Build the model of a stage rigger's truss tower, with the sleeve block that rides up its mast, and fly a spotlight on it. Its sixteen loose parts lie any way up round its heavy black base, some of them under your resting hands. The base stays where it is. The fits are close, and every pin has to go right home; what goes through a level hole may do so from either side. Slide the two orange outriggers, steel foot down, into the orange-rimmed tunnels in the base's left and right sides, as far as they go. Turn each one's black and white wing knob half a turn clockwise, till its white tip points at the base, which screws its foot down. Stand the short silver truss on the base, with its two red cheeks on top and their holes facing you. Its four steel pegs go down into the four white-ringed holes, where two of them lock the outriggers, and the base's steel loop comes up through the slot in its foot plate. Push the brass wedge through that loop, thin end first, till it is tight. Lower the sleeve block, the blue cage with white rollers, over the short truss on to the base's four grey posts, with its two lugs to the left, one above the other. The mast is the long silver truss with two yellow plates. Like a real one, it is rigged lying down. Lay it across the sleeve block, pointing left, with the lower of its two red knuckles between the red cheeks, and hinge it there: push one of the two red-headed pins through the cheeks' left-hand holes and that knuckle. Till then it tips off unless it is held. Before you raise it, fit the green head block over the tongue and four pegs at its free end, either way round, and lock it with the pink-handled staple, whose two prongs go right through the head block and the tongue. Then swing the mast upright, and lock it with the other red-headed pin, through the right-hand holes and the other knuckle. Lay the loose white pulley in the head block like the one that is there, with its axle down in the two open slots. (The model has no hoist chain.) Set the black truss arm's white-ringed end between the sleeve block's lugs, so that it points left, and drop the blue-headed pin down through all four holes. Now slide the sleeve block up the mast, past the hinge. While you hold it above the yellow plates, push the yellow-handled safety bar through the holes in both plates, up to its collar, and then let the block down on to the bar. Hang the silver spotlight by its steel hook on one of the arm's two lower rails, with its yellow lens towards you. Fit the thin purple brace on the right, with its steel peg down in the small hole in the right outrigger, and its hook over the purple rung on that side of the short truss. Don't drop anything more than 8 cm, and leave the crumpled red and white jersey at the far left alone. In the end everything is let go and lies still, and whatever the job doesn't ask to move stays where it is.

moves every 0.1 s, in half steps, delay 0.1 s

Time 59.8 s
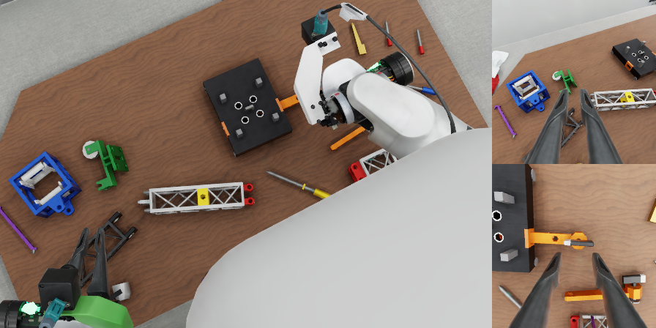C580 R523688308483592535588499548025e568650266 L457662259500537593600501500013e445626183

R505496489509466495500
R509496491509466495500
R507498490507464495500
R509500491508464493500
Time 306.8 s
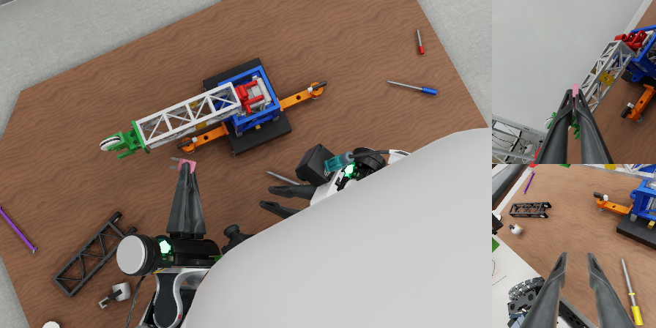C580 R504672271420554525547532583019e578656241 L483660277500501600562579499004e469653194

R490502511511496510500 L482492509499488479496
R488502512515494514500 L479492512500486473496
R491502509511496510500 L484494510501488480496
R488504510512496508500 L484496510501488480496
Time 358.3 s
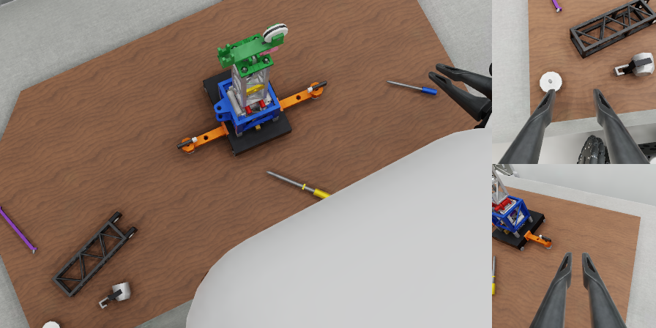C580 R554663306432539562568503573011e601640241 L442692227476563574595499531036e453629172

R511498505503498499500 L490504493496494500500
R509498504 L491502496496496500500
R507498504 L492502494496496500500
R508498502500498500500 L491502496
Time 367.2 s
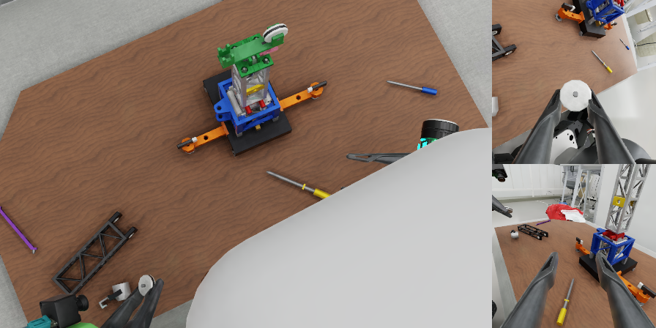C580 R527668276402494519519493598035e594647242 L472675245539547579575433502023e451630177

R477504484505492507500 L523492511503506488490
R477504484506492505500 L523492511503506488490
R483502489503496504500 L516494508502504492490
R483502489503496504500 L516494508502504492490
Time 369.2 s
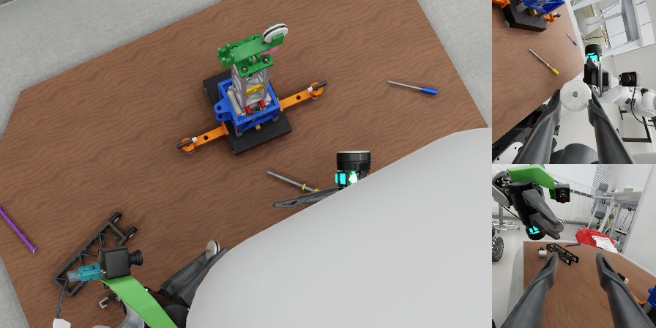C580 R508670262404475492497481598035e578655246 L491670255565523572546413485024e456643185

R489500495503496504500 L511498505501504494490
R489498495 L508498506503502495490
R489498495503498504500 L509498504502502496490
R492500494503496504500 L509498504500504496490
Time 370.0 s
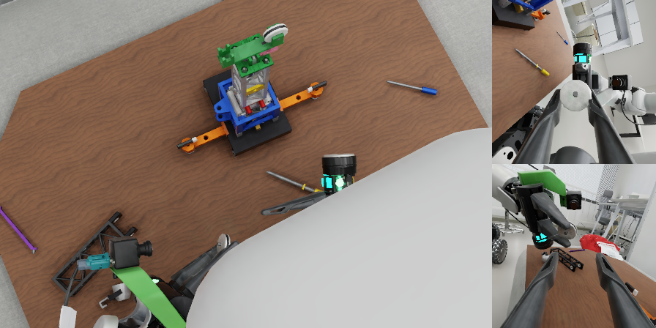C580 R505671260405472488494479598036e575656247 L494669256569518570540410483024e458645187

R494498495 L505500503
R493498496501498503500 L505500503501502498490
R493500496 L505498503500502496490
R493500496501496503500 L505498503
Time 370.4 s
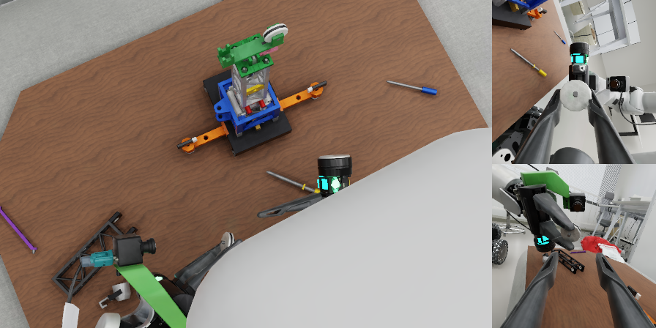C580 R504671259405471486493478597036e574656247 L495669257570516569538409482024e459646187

R494498495 L505498503501502498490
R494498495504498502500 L507500504501502498490
R494500495 L506500505502502496490
R495500497 L505498503
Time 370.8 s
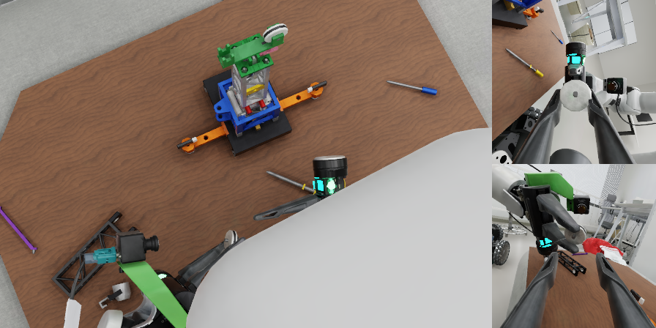C580 R503671258406470484491477597036e573656247 L496669257571514569536409481024e460647188

R496500498
hold
hold
hold
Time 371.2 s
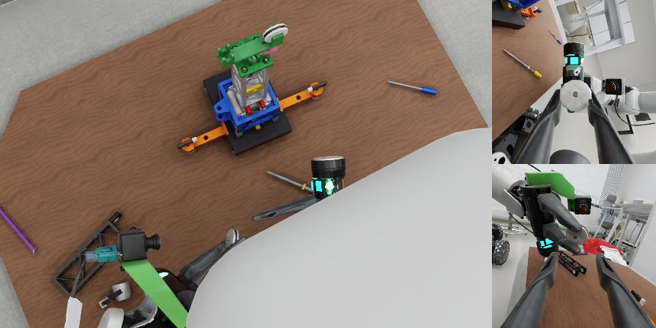C580 R502671258406470484491477597036e572657247 L497669258572513569536409481024e460647188

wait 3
R494498499499498502500
R488496497498500504500
R487496496
R488498497498500504500
R489498499
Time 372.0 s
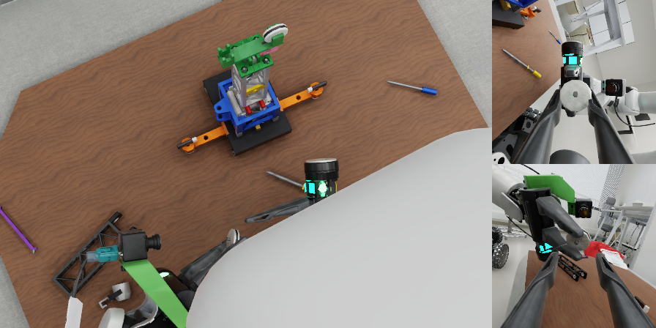C580 R500670257407467484492477597036e570657247 L497669258572513569535409481024e460647188

R494498499
R496498500
R494498499
R492498498
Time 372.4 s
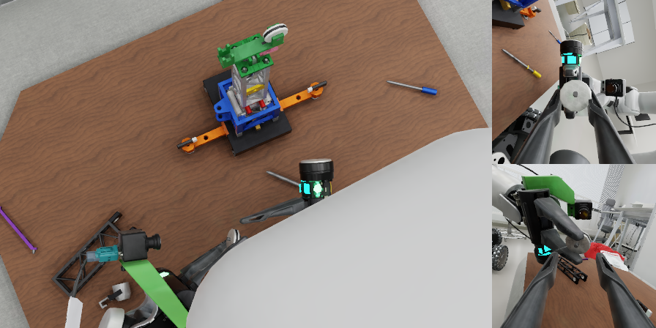C580 R499670257407467484492478597036e569657247 L497668258572513569535409481024e460647188

R492498498
R494498499
R494498499
R494498499
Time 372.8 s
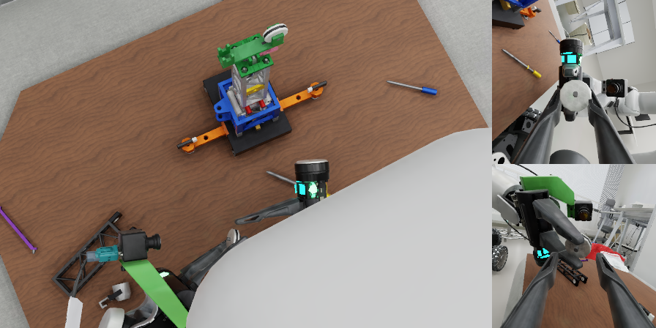C580 R497669257407467485492478597036e568657247 L497668258572513569535409481024e460647188

R494498499
R495498497
R495498497
R496500498
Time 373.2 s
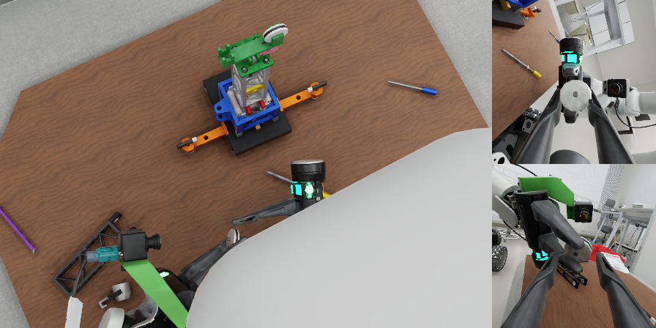C580 R496668257407466485492477597036e567657247 L497668258572513569535409481024e460647188

R496500500
R494498499
R494498499
R496498498
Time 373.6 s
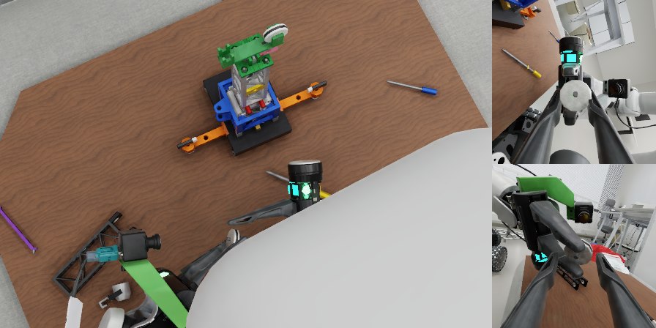C580 R495668257407467485492477597036e567657247 L497669258572513569535409481024e460647188

hold
hold
R500502500498500499464
R500502500498500499464
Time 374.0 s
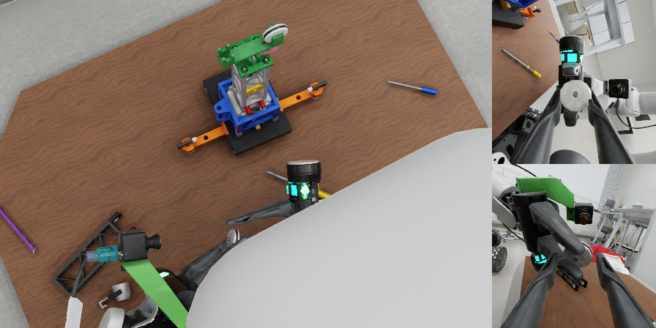C580 R495668257407466485492477597029e567657247 L497669258572513568535409481024e460647188

R500500500500502500477
R500500500500502500477
R500500500500500500477
hold
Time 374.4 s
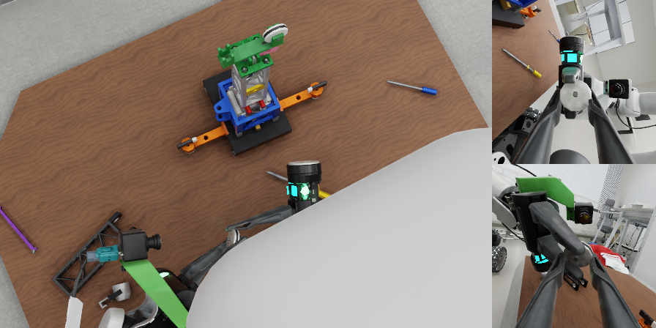C580 R495668257407467485492478597023e567657247 L497669258572513568535408481024e460647188

hold
hold
hold
L500500500500500500514
L500500500500500500506
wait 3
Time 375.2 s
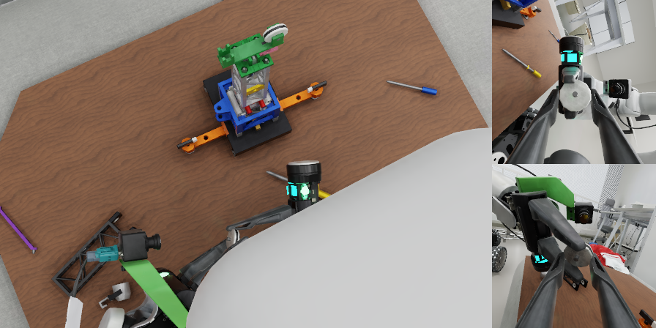C580 R495668257407467485492478597023e567657247 L497669258572513568535408481030e460647188

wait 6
L490498493
L481498484
L477498480
L479498479
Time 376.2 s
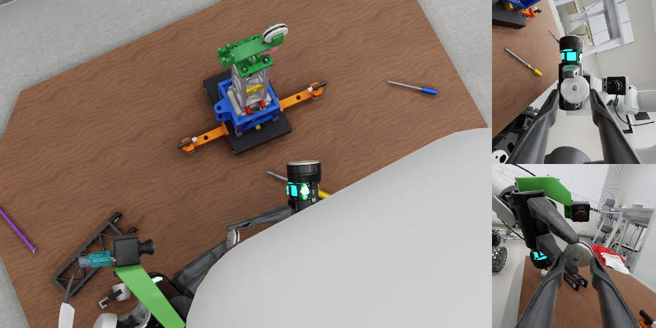C580 R495668257407467485492478597023e567657247 L494668256572513568535409480030e459645187

L479498479
L479498479
L477498480
L481498484
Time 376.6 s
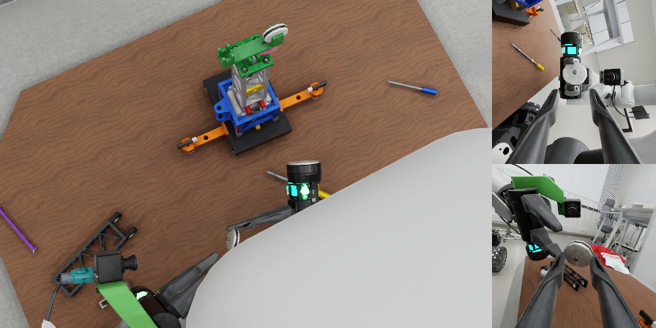C580 R495668257407467485492478597023e567657247 L490667251572513568535409480030e456642184

R500490504499506497490 L491500491
R499480511500510496490
R501478512499512493490
R500476513500512491490
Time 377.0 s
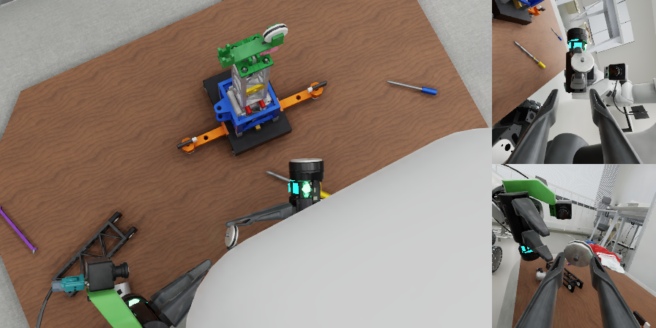C580 R495665258406468489496478597023e568657246 L489667250572513568535408481030e455640182

R501476512499512493490
R502482510500510496490
R501482512501510494490
R501480516499512493490
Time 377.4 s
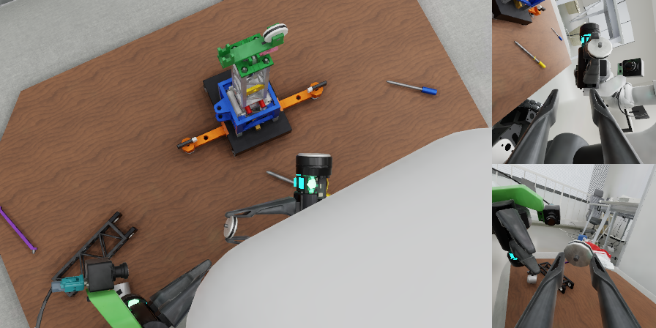C580 R494660260404473496502477597023e571657244 L489667250572513568535409481030e455640182

R501478516499512493490
R501478516501512494490
R501478516501512494490
R502482514499510493490
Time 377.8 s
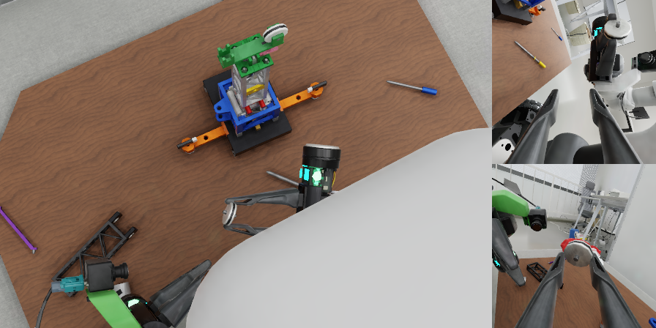C580 R494655263403477504509477597023e573657242 L489667250572513568535409481030e455640182

R502480514499510493490
R501480516501512494490
R500480518501512494490 Le508506497
R500478518499512493490 Le509508495
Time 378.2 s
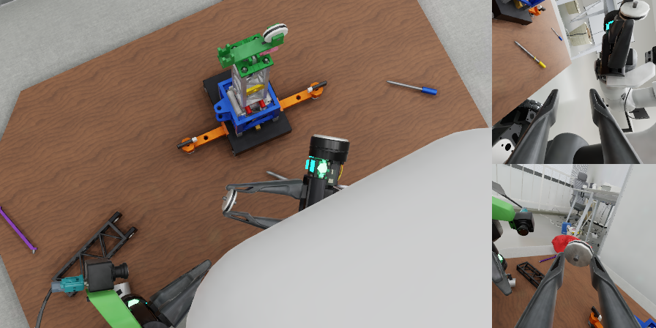C580 R494651266402482511515476596023e573657241 L488667250572513568535409481030e455640182

R500478518499512493490
R501480516500510496490
R500480518500510496490
R498480521501512494490
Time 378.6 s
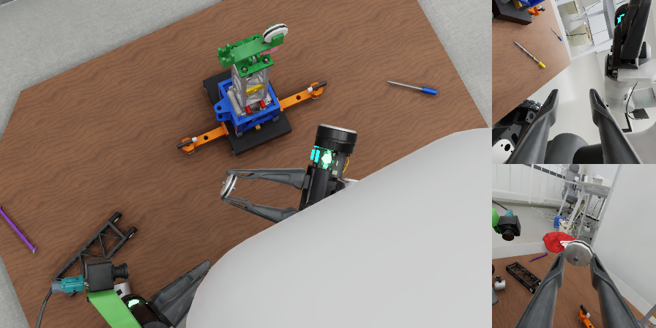C580 R494646270403487518521475594023e572657241 L489667250572513569535408481030e456641182

R498478521501514494490
R501478521501514494490
R501478521501512494490
R500482518500510496490
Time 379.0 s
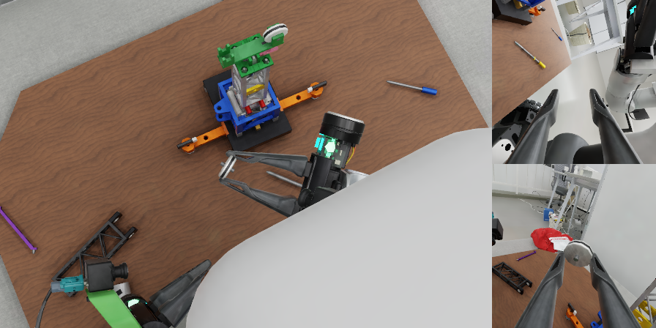C580 R494642274404492527528473592023e570657241 L489667250572513568535409481030e456641182

R500482518500510496490
R498482521499512493490
R500480522499514493490
R500480522500514496490
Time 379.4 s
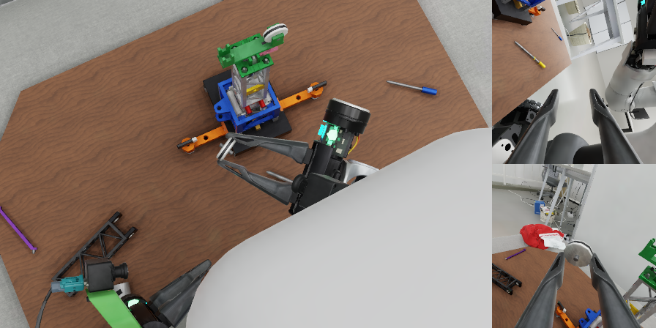C580 R494638278406496534534471590023e567658243 L489667250572513568535409481030e456641182

R500480522501514494490
R499488515500508496490
R501488516500508496490e497498521
R500486522499514493490e492496525
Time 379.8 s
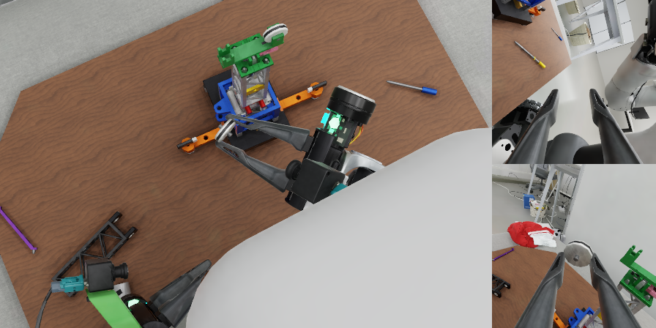C580 R494635281409500541539470587023e564658245 L489667250572513568535408481030e456641182

R499482524502514492490
R499482524502514492490
R501486521501512494490
R499488520500512496490
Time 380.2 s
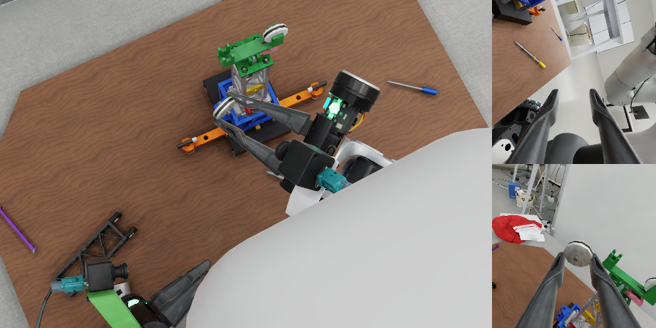C580 R493632286413505550545466583023e561657249 L489667250572513568535409481030e457641182

R500488522501514494490e491494527
R500490522501514494490e494492530 Le508506497
R500492518502512492490 Le508506497
R500494518499512493490
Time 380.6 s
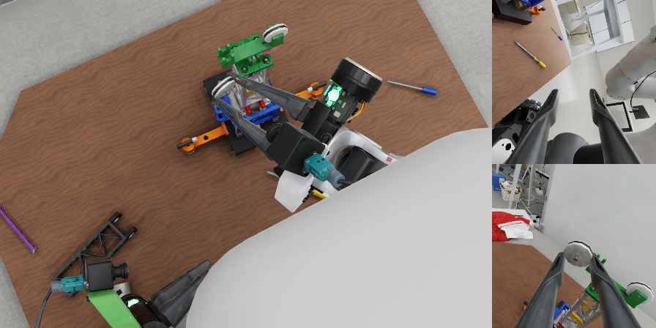C580 R493629290419508558551464578023e559656253 L489667250572513568535409481030e457642181

R499496511499508497490
R501498512500508496490
R502500514499510493490e498492521
R500498513500510496490e499492524
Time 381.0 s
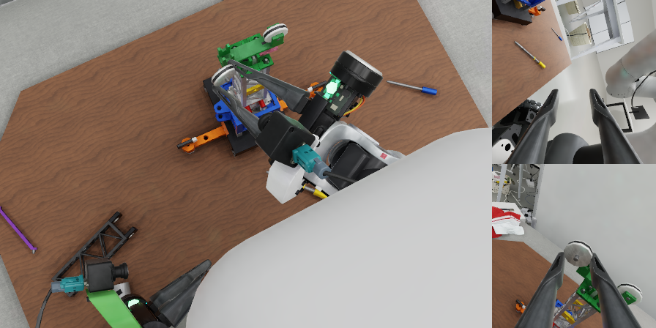C580 R493629293423511563555462574023e557655255 L489667250572513568535409481030e457642181

R500498513501510494490
R501500512501510494490
R500498509500508496490
R500500509499506497490
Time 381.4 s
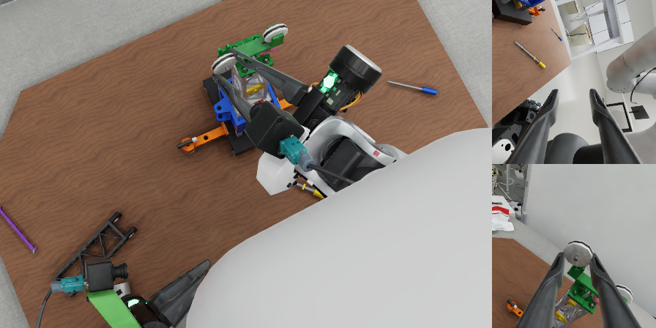C580 R493628295428514568558459570023e556654258 L489667250572513568535408481030e457642181

R500500509499506497490
R501502507499506497490e503492517
R501502507499506497490e505492518
R501504507500506496490
